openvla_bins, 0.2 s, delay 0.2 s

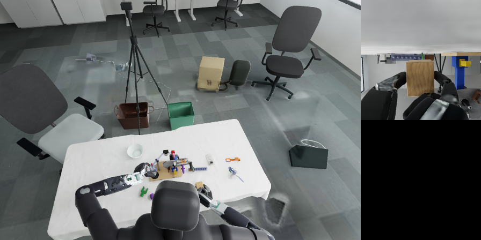R 121 429 1125, -17 -56 81, -98 13 -12, 41, tips 17 10 127, 21 80 147, 6 38 86, -11 34 83, -29 33 81. L -180 317 1130, 40 30 87, -63 -60 50, 40, tips -35 4 128, -35 75 145, -11 34 84, 6 36 82, 22 39 80. Camera 1186, 0 -63 -78

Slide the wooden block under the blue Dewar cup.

86 125 133 128 130 130 0 128 128 128 128 128 128 128 128 128 128 128 128 128 128 128 128 128 128 128 128 128 0 128 128 128 128 128 128 128 128 128 128 128 128 128 128 128
